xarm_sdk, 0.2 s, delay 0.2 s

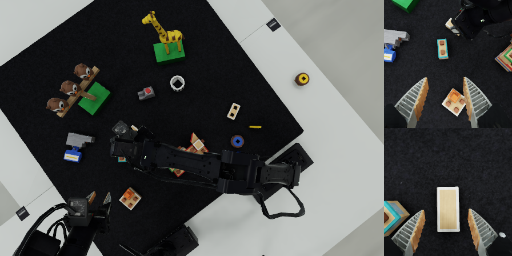R 431 122 54, 49 17 -85, 24 -97 -6, 51. L 303 262 248, 46 -33 -82, -61 -79 -2, 41. Camera 294 -49 833, 5 -3 -100, -57 -82 0
right.set_servo_cartesian([430.5, 121.9, 53.8, -176.1, -31.4, 11.9])
right.set_gripper_position(484)
left.set_servo_cartesian([303.1, 262.2, 247.5, -178.9, -34.6, -38.0])
left.set_gripper_position(382)

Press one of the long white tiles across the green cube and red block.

right.set_servo_cartesian([435.4, 122.5, 23.8, -177.0, -30.7, 12.2])
right.set_gripper_position(486)
left.set_servo_cartesian([303.1, 262.4, 247.7, -178.8, -34.6, -38.1])
left.set_gripper_position(377)
